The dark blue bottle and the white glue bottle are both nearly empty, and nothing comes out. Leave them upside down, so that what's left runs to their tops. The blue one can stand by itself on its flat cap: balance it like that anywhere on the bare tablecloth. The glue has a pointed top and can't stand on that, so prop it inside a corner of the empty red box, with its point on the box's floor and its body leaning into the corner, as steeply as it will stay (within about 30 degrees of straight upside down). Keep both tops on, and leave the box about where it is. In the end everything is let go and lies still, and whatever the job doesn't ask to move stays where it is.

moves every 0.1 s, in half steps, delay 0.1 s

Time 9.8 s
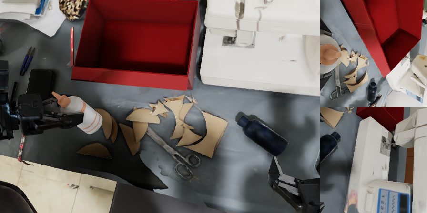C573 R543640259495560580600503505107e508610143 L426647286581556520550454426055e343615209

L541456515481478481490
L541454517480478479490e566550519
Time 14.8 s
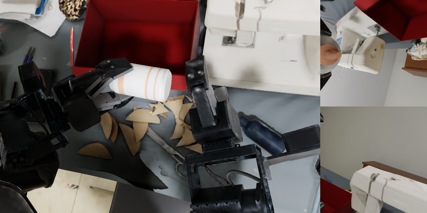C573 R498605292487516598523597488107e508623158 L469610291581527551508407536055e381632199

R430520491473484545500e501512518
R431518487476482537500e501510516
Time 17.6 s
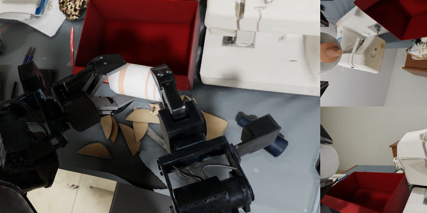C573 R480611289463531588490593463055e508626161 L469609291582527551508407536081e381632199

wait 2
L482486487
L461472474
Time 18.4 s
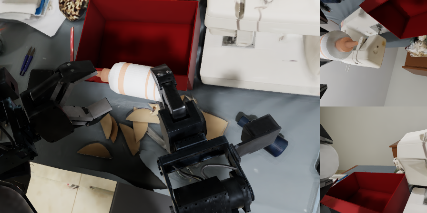C573 R480610289463531588490593464055e508626161 L460603285582527551508407536089e369628197

hold
hold
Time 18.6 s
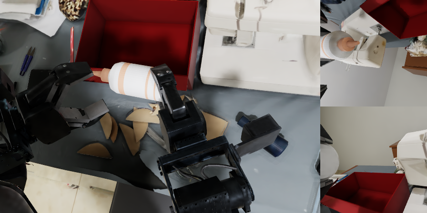C573 R480610289463531588490593464055e508626161 L459602285582527551509407536089e368627197

hold
R494498503501498496490e499504506
R484492511508492487490e510512521
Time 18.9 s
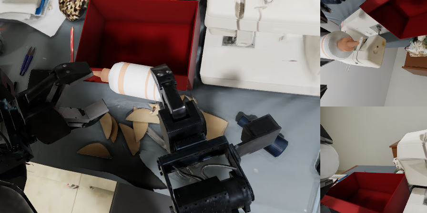C573 R480610289463531588491593464055e508626162 L459602285582527551509407536089e368627197

R465488522518482473490e524524545
R452488530525474457490e540530568
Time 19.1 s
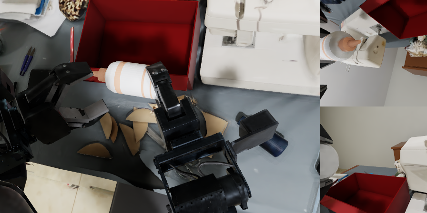C573 R478609290462530588499595467055e509628165 L459602285582527551509407536089e368627197

R445490538531470444490e551532589
R446498543534468434490e560530606
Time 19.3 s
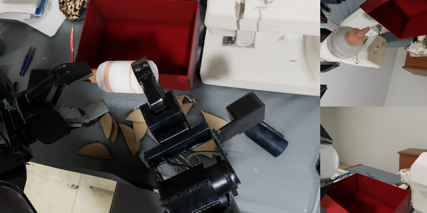C573 R473608293458528586518596477055e513631172 L459602285582527551509407536089e368627197

R456510550534468425490e566520619
R473520557533470419490e570508626
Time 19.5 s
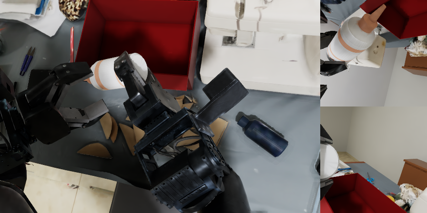C573 R467609297455529585543590492055e519633182 L459602285582527551509407536089e368627197

R495526566531474416490e570496628
R520528574528482414490e567482623
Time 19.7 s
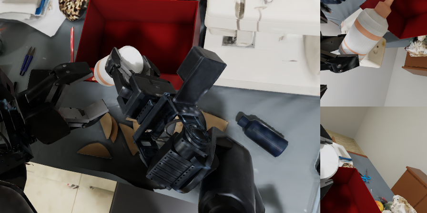C573 R465612302455533583567574507055e526634194 L459602285582527551509407536089e368627197

R543524578525488419490e563472611
R557518576520494428490e557466596
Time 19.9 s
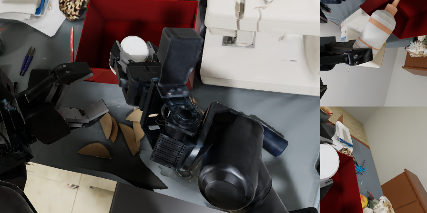C573 R467616309461538584585549517055e532632205 L459602285582527551509407536089e368627197

R564508568516498439490e546464580
R556500554512500453490e534470559
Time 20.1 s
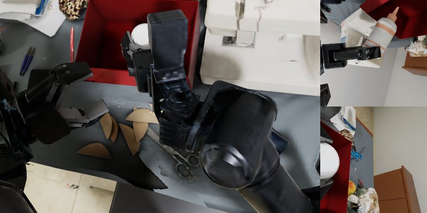C573 R473618316469542586594525522055e537629214 L459602285582527551509407536089e368627197

R538494536508502472490e520480535
R517498515502502489490e509490517
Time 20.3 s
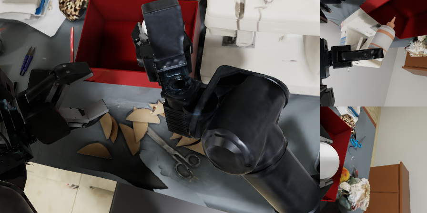C573 R477618320474542587597513522055e540627218 L459602285582527551509407536089e368627197

R507500507
R505502503
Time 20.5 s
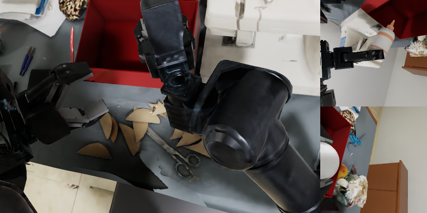C573 R479618321476542587597508523055e541626220 L459602285582527551509407536089e368627197

R505502503
R505502503
R505502503
R504500501
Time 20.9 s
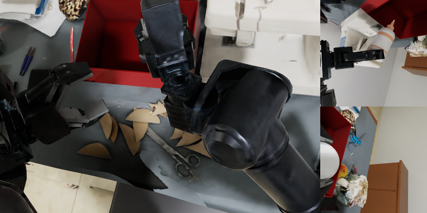C573 R479618322476542587597508522055e541626220 L459602285582527551509407536089e368627197

hold
hold
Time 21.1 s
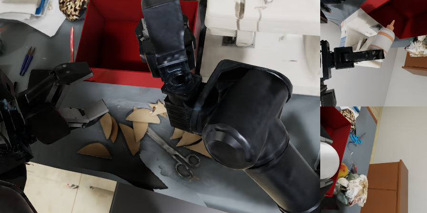C573 R479618322477543587597508522055e541626220 L459602285582527551509407536089e368627197

hold
R502512498
R503524495
R503534491
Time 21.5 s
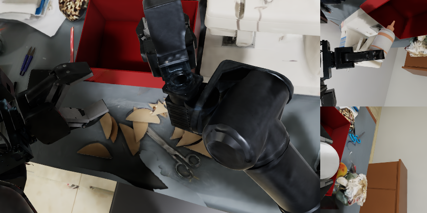C573 R480619322477542588597508522055e541626219 L459602285582527551509407536089e368627197

R501526492
R501526492
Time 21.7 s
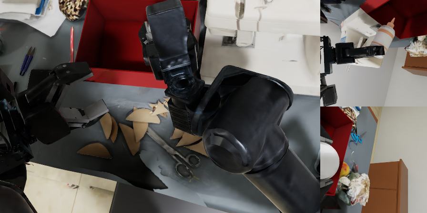C573 R480621322477542588597508522055e542626218 L459602285582527551509407536089e368627197

R501530492
R500536490
